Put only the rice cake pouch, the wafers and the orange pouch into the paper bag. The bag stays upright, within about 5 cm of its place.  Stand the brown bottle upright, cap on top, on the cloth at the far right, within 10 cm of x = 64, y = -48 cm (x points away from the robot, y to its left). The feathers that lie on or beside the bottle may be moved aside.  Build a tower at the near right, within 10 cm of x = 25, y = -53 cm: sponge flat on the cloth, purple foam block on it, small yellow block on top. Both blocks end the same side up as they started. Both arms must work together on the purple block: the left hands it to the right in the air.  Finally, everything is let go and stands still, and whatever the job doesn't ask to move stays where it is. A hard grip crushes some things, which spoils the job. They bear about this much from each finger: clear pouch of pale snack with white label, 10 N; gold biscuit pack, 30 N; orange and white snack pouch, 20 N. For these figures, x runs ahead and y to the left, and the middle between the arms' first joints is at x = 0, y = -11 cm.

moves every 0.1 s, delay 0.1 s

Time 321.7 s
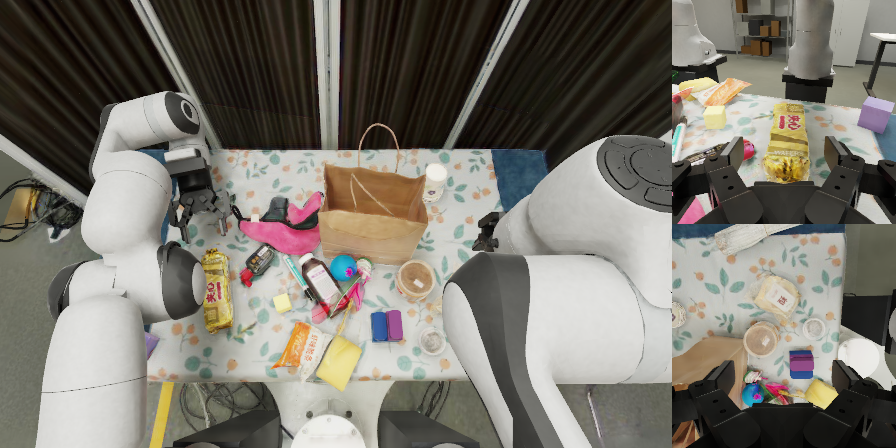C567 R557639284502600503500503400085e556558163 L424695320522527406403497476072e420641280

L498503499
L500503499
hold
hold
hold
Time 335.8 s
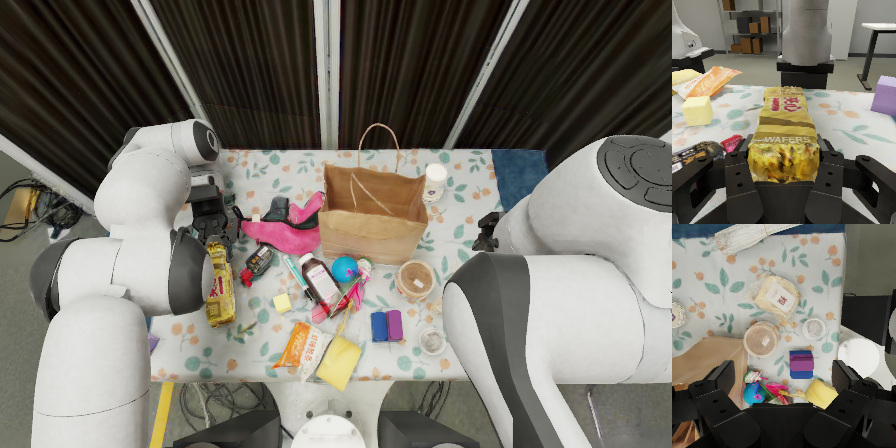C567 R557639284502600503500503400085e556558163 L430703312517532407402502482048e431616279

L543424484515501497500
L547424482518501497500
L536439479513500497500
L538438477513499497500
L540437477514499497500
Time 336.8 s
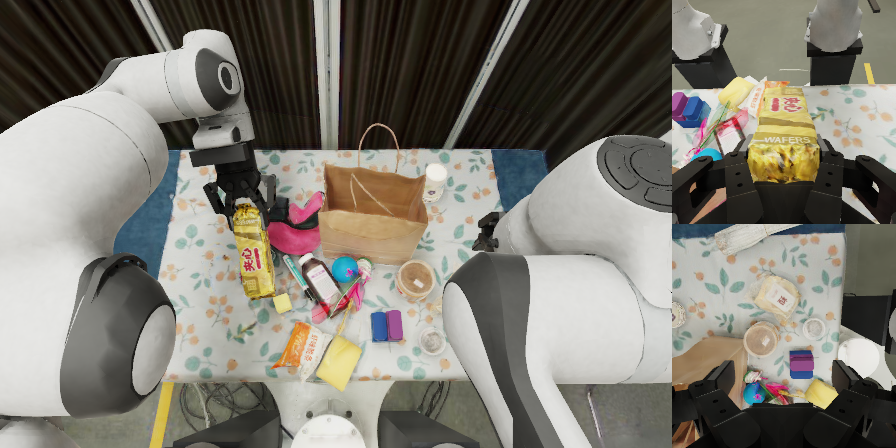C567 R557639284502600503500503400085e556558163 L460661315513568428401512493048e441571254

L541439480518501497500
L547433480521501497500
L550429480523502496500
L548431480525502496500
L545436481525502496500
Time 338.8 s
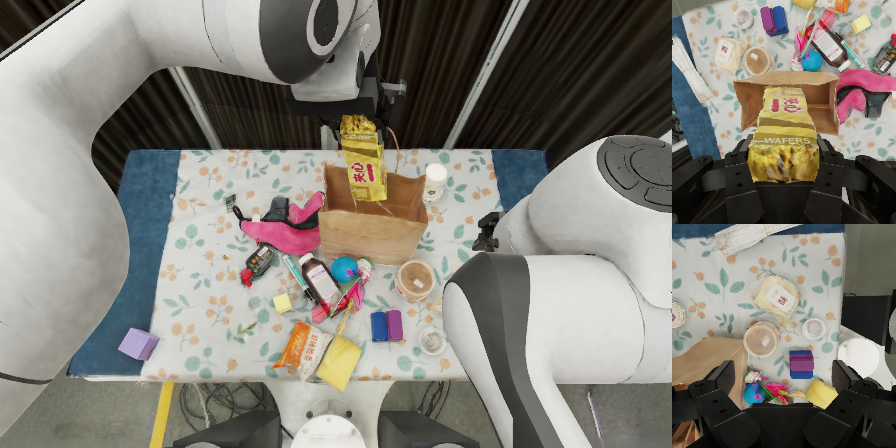C567 R557639284502600503500503400085e556558163 L510613332519598497403519515048e444554226

L504498501503500502500
L504499500
L502499499
L500498497
L499498495
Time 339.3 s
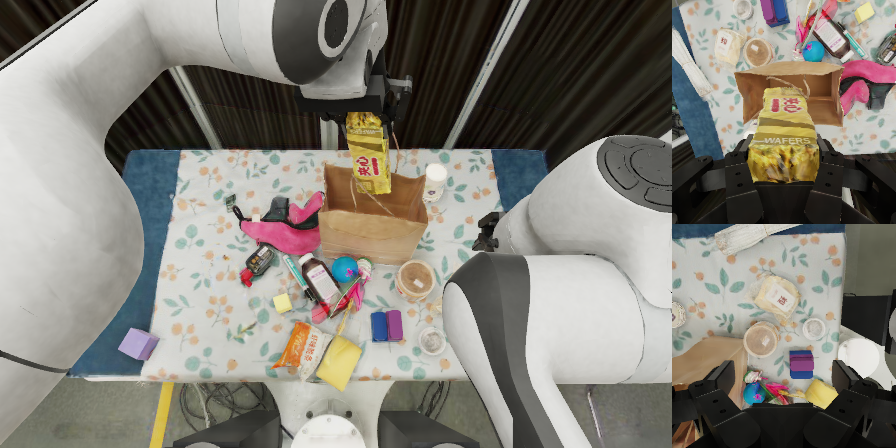C567 R557639284502600503500503400085e556558163 L512614334519598500403519516048e445555227

L498497494
L498497493
L498497493
L498497492
L497497493
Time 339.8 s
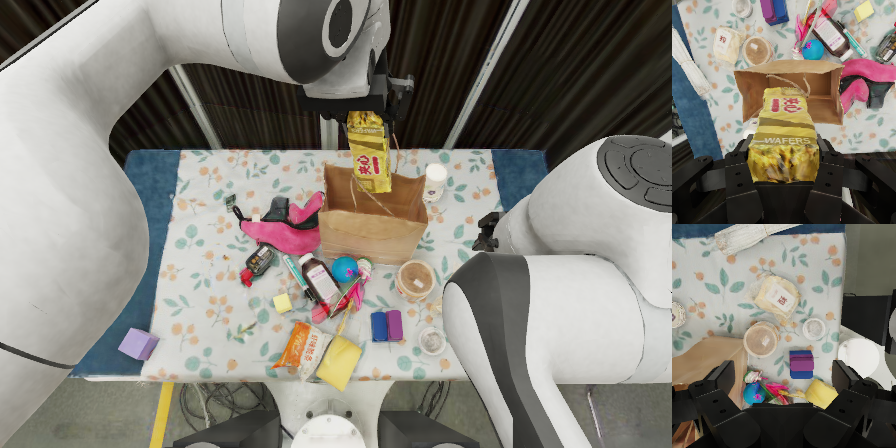C567 R557639284502600503500503400085e556558163 L512614334518598500403517516048e445555227

L496497493
L495497494
L494497495
L495498496
L497500497
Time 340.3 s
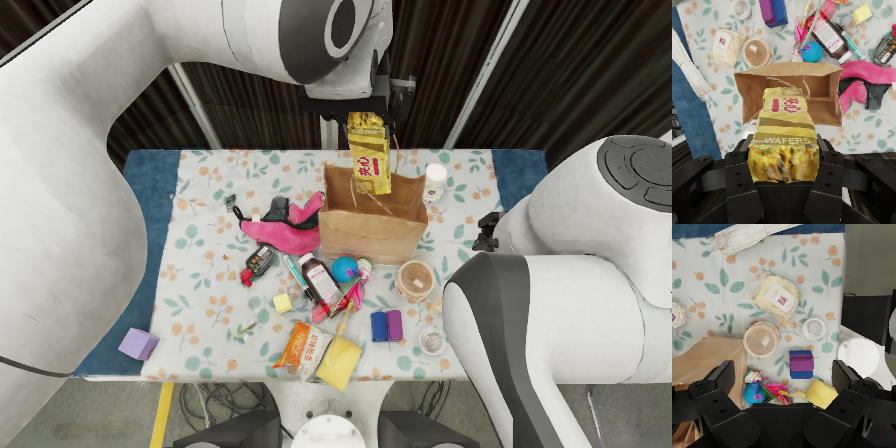C567 R557639284502600503500503400085e556558163 L511612333517599500403517515048e445555227

L499502498
L500504498
L500504498
L500502499
hold
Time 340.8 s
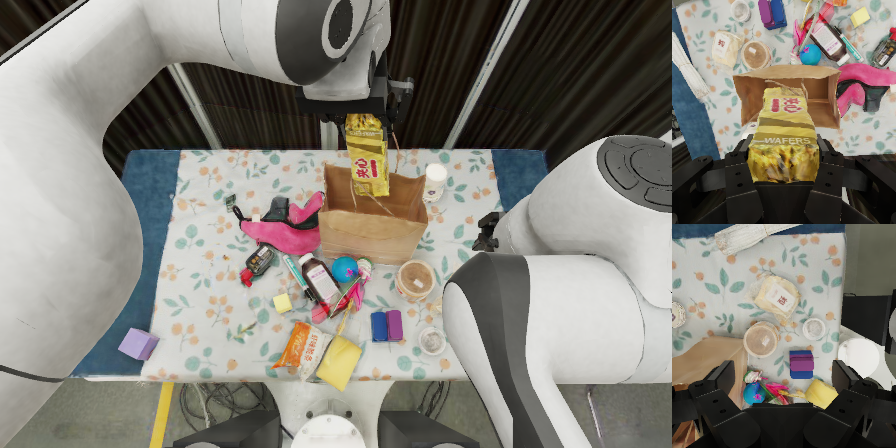C567 R557639284502600503500503400085e556558163 L511613332517599499403517515048e445555226

hold
hold
hold
hold
L501501502
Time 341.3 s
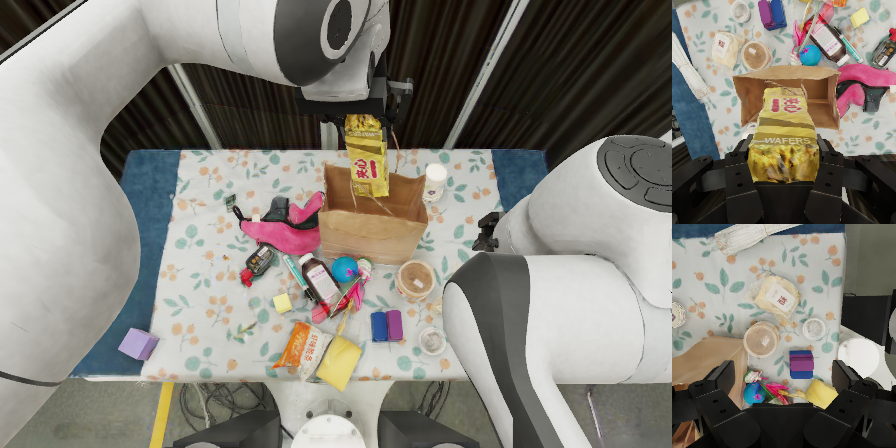C567 R557639284502600503500503400085e556558163 L511613332517599500403517515048e445555226

L501501501
hold
hold
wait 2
L503515500500501498500
L505530500500501497500
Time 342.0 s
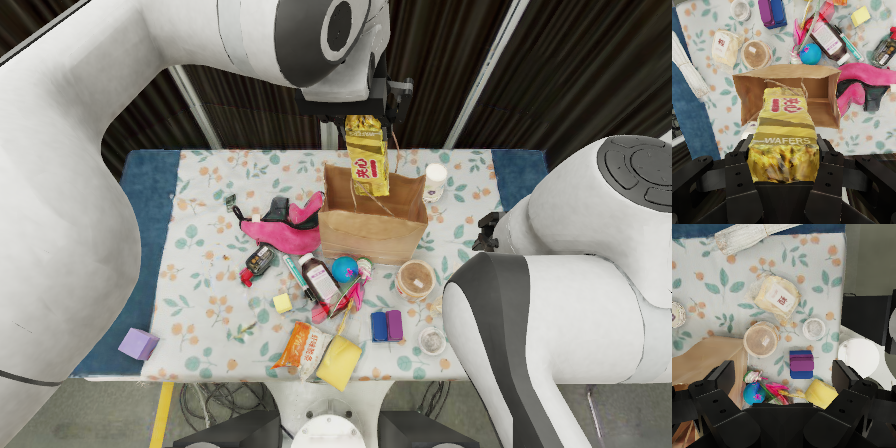C567 R557639284502600503500503400085e556558163 L511614333517598501403517515048e445555226

L505532498500501497500
L507538496499501496500
L509540495498501495500
L510536495498501495500
L510539495498501494500
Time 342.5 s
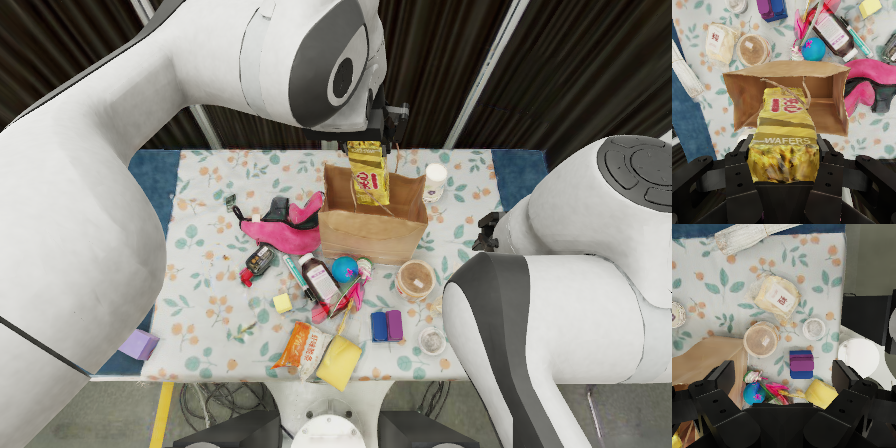C567 R557639284502600503500503400085e556558163 L512627333519598501403519515048e445555226

L511542496498501494500
L511539498498501494500
L512542499498501495500
L514545500498500494500
L514541501498500494500
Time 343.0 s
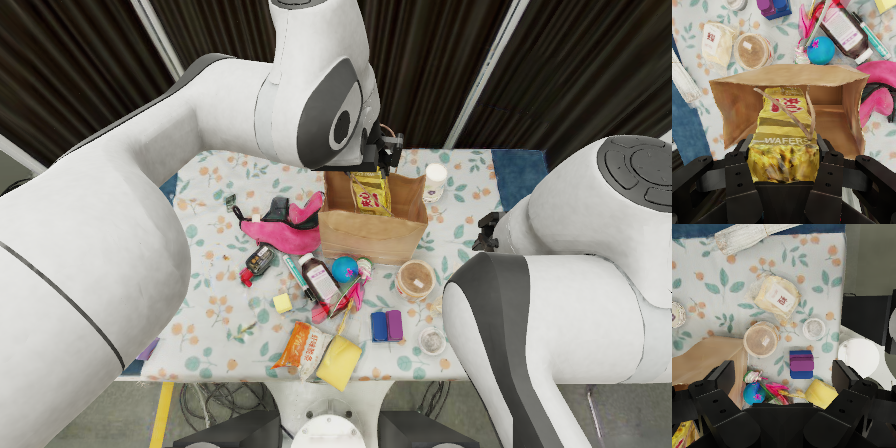C567 R557639284502600503500503400085e556558163 L514642331523597501404523515048e445555227

L514545501498501494500
L514546502498501494500
L513542502498501495500
L513544503498500494500
L514546503498500494500
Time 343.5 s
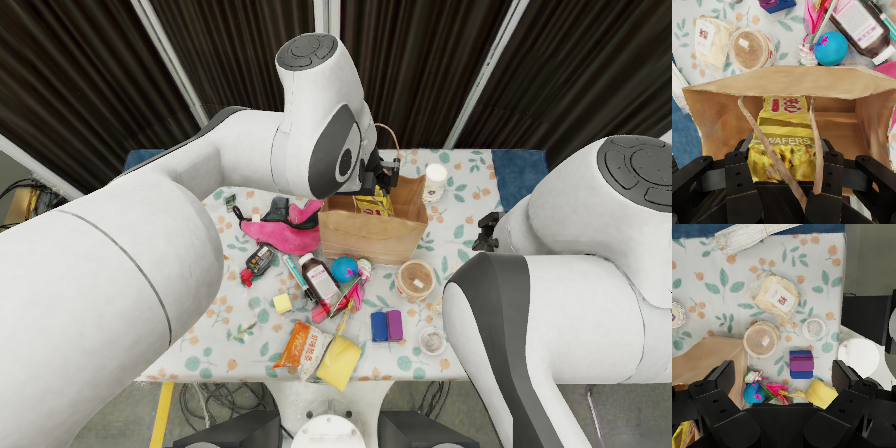C567 R557639284502600503500503400085e556558163 L516657330528596500405527516048e448557231

L513542503498500494500
L512544503498500494500
L512543503498500494500
L512540504498500494500
L510531504498500495500
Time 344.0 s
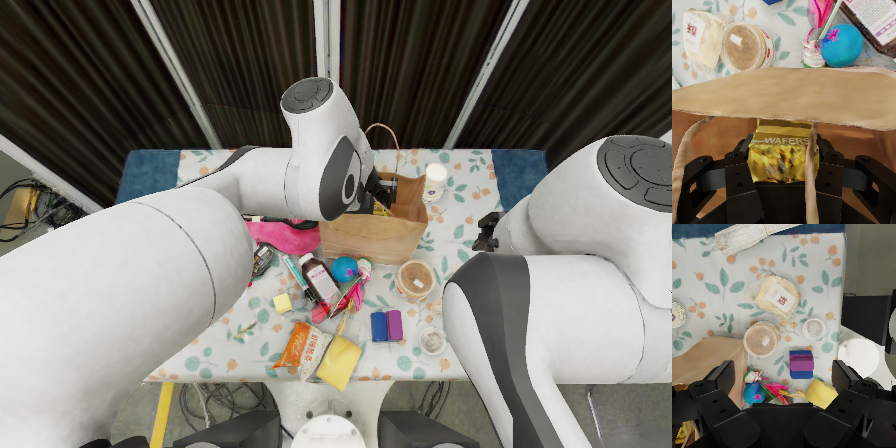C567 R557639284502600503500503400085e556558163 L518673330532595499406532515048e450560235

L509526505498500495500
L509521505498500495500
L508519505498500495500
L508517505498500496500
L508516505499500496500
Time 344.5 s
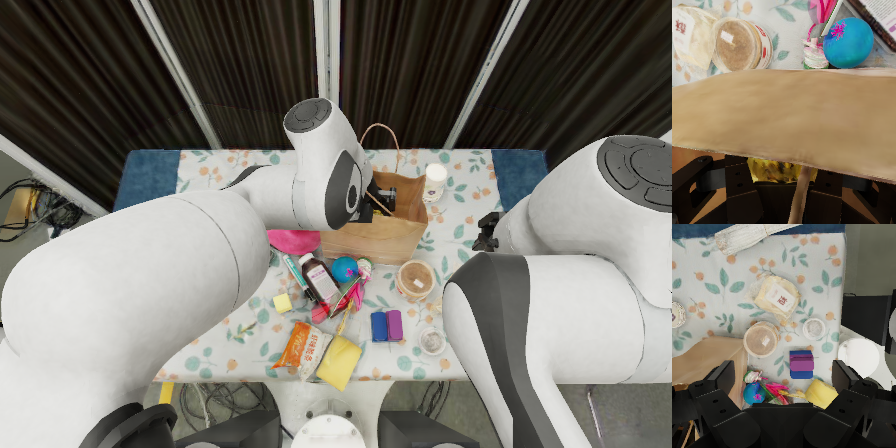C567 R557639284502600503500503400085e556558163 L519680329534594498407534515048e452562239

L508515505499500496500
L508515505499500496500
L508515504498500496500
L507514504498500496500
L507511505498500496500
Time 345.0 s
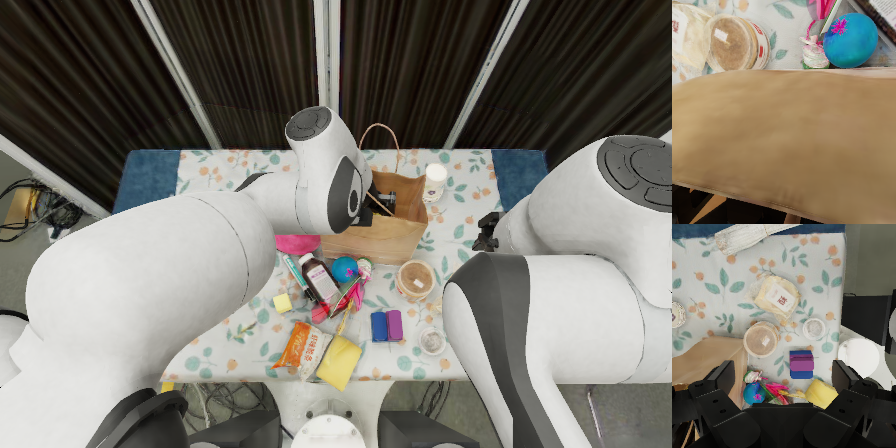C567 R557639284502600503500503400085e556558163 L519684329534594498407534516048e453564241

L507508505498499496500
L507505505499499496500
L507504505499499496500
L507504505499500496500
L507505504498500497500
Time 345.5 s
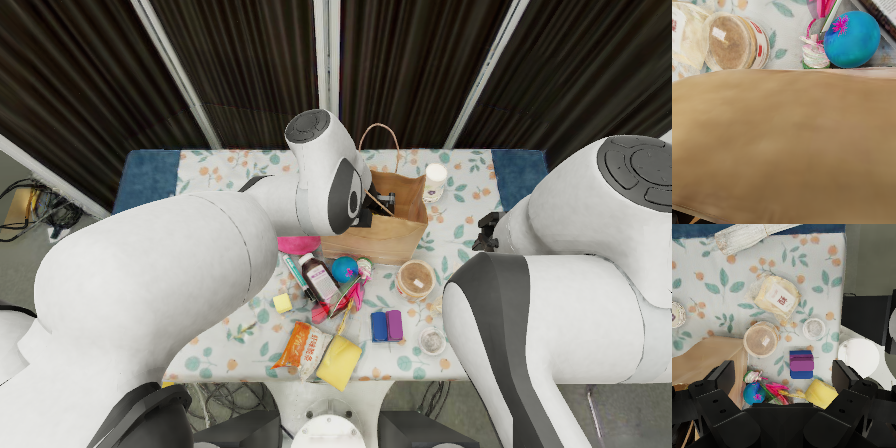C567 R557639284502600503500503400085e556558163 L520685329536593498408535516048e453564242

L505505505
L505504505
L505502505
L504500504
L503500502
